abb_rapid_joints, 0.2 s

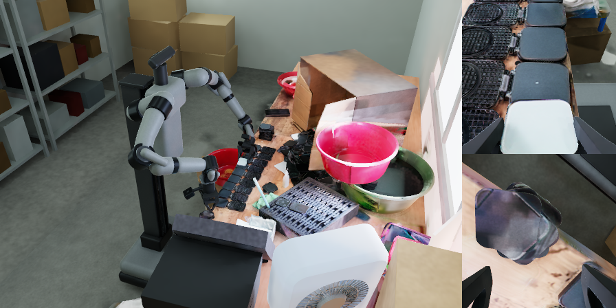R joints -29 66 -53 -125 -100 -70 -29, 278 -199 60, -1 1 -100, -60 80 1, 60. L joints -12 69 -48 -83 29 -42 -58, 304 210 41, -1 -90 -44, -100 0 0, 46. Camera 829 -1456 1272, -28 78 -56, 94 34 0
T_ROB_R: MoveAbsJ [-28.8,66.2,-53.3,-125.2,-99.8,-69.9,-29.2], vmax, fine, tool0;
T_ROB_R: g_MoveTo 59.9;
T_ROB_L: MoveAbsJ [-12.3,68.9,-48.3,-83.3,29.1,-42.4,-58.2], vmax, fine, tool0;
T_ROB_L: g_MoveTo 46.1;

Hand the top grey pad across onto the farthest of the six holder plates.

T_ROB_R: MoveAbsJ [-27.6,68.0,-52.8,-126.1,-105.8,-70.3,-23.9], vmax, fine, tool0;
T_ROB_R: g_MoveTo 60.7;
T_ROB_L: MoveAbsJ [-11.9,68.1,-47.6,-81.9,28.4,-42.7,-58.8], vmax, fine, tool0;
T_ROB_L: g_MoveTo 42.1;
